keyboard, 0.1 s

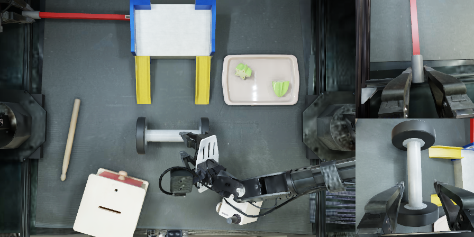R 23 749 -45, -58 71 40, 0 -48 87, 50. L -409 814 317, 60 80 0, 1 -2 -100, 19. Camera 854, 1 100 3, 100 -1 0

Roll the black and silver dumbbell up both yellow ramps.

L> d3 w1 x19
